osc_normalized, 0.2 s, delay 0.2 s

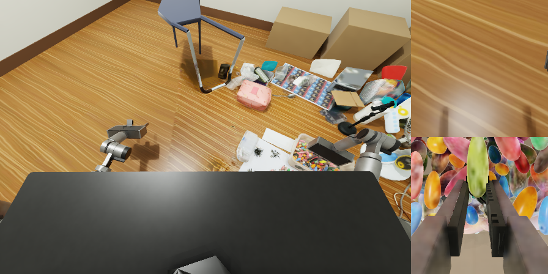R 391 -609 65, 0 0 -100, -61 -79 0, 11. L 601 392 116, 76 0 -65, 0 -100 -1, 92. Base. Camera 144 -1 833, 46 -1 -89, 0 -100 1

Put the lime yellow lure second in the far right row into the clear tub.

[-0.002, 0.011, 0.016, 0.006, 0.006, 0.003, 0.42, 0.000, 0.000, 0.000, 0.000, 0.000, 0.000, -1.00, 0.000, 0.000, 0.000]
